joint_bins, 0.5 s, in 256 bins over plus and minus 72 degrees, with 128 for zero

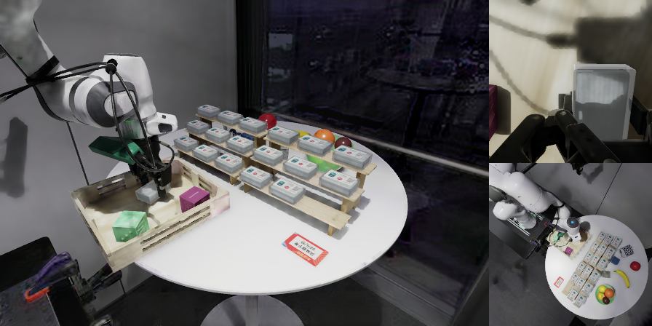R joints 4 8 11 -146 -4 156 5, 440 128 31, 1 0 -100, -27 96 0, 52. Camera 200 -490 453, 60 64 -49, 73 -69 -1

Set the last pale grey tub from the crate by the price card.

130 107 126 133 135 103 123 39
